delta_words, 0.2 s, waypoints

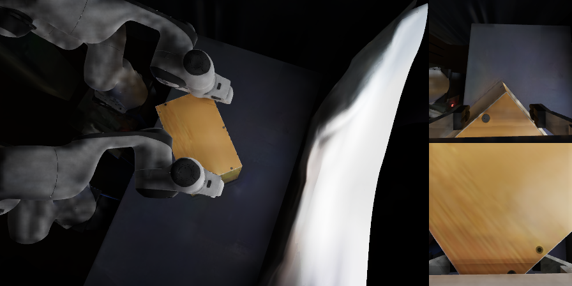R -76 1057 150, -1 100 7, 95 3 -30, 78. L -43 1047 446, 2 99 11, 95 1 -30, 78. Camera 1301, 0 97 25, 100 0 0

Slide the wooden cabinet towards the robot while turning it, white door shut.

R right 18 down 1 away 8 tipaway 3 ccw 9 tipright 2 L left 54 up 1 tipaway 5 ccw 10 tipright 2 close 1
